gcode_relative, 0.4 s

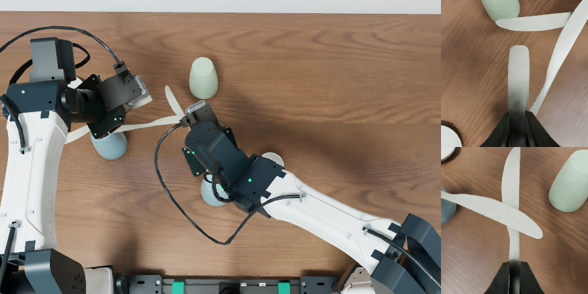R 313 77 167, 65 40 -65, 50 -86 -2, 10. L 353 221 216, 39 -37 -84, -85 -49 -18, 13. Camera 28 35 899, 34 -1 -94, 0 -100 1

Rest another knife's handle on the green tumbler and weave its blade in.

T1 G91 G1 X0.0 Y0.0 Z0.0 A0.0 B0.0 C0.0 S0.0
T2 G91 G1 X50.7 Y-11.3 Z3.7 A-0.3 B3.8 C9.0 S0.0
